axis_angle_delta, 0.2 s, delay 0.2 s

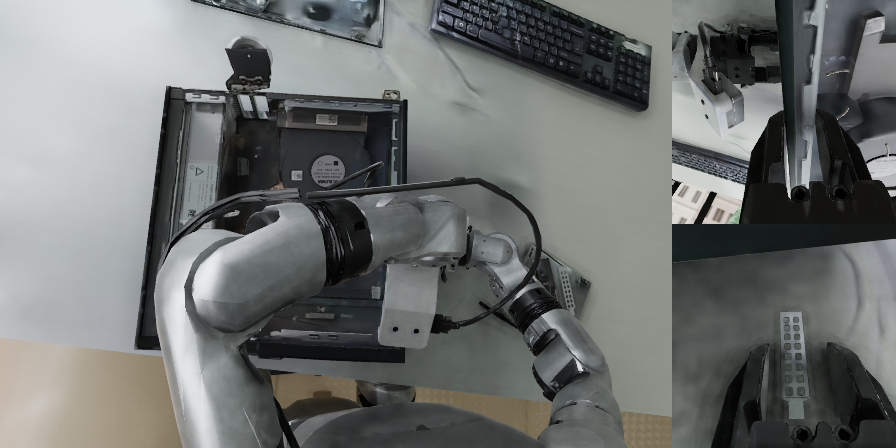R 282 -90 8, 28 88 -39, 95 -30 1, 38. L 244 -53 154, 13 -27 -95, 10 96 -26, 19. Camera 152 200 700, 19 -31 -93, -6 -95 30

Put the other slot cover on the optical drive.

right rotation: 0.25 -0.70 0.66 0.2; gripper: 2.0
left position: 0.0 0.0 0.0; gripper: 0.0
